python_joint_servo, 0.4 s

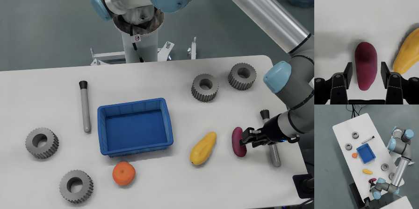R joints 160 -140 -56 -91 75 49, 440 611 67, 14 -34 -93, 36 -86 36, 49. Camera 850 440 966, -42 -17 -89, -39 92 1
arm.servo_j([2.784, -2.438, -0.970, -1.581, 1.308, 0.853])
arm.gripper.move(0.049)

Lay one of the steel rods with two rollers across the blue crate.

arm.servo_j([2.785, -2.435, -0.967, -1.582, 1.307, 0.854])
arm.gripper.move(0.048)
